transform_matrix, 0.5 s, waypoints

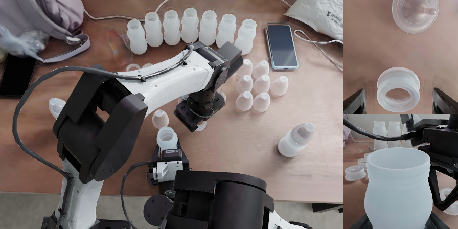R 213 46 49, 99 12 -8, 12 -99 2, 45. L 295 -27 26, -2 1 -100, 69 -72 -2, 64. Camera -5 -1 704, 42 6 -91, 5 -100 -4
right matrix: 0.079 0.124 0.989 0.213 0.028 -0.992 0.122 0.046 0.997 0.019 -0.081 0.049; gripper: 0.045
left matrix: 0.721 0.693 -0.016 0.295 0.693 -0.721 0.009 -0.027 -0.006 -0.018 -1.000 0.026; gripper: 0.064

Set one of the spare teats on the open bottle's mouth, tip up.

right matrix: 0.079 0.123 0.989 0.213 0.028 -0.992 0.122 0.046 0.997 0.018 -0.081 0.049; gripper: 0.037
left matrix: 0.831 0.553 0.063 0.343 0.556 -0.831 -0.035 -0.008 0.032 0.064 -0.997 0.097; gripper: 0.048
